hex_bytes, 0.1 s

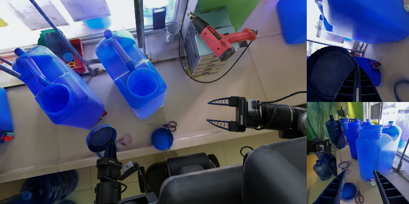R 206 646 116, -97 21 13, 15 8 99, 59. L -174 769 9, -7 31 95, 43 86 -25, 4. Camera 1022, 0 97 23, 100 0 0

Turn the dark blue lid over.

83A7AB9008AC8547DB6D98B77B28048258C990BFFF
